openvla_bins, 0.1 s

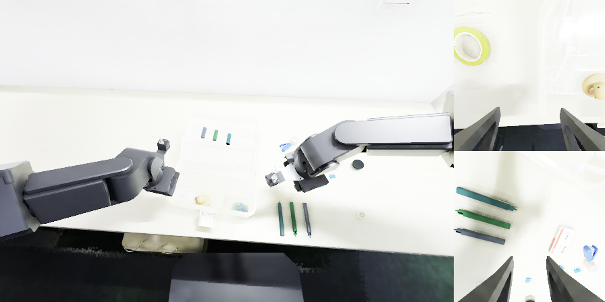R 191 82 564, -1 46 89, -32 -84 43, 37. L -189 104 583, 0 46 89, 98 18 -9, 68. Base. Camera 645, -1 -52 -86

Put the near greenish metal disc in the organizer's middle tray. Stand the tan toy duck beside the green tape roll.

151 134 128 128 119 111 99 150 135 125 122 129 127 137 128 128 128
